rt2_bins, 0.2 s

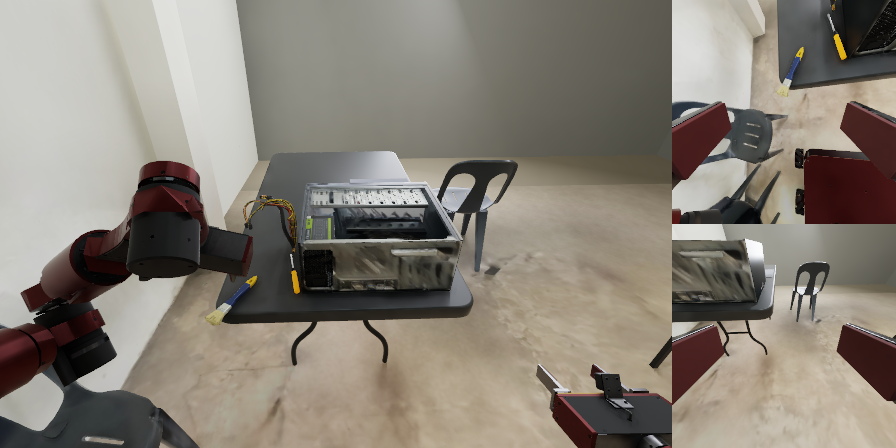R 427 -415 110, 94 1 -35, 1 -100 -1, 92. L 536 239 261, 51 22 -83, 0 -97 -26, 92. Base. Camera 87 1 643, 85 0 -53, 0 -100 0

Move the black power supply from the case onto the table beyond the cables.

0 128 128 128 128 128 128 0 128 128 128 128 128 128 1 135 124 128
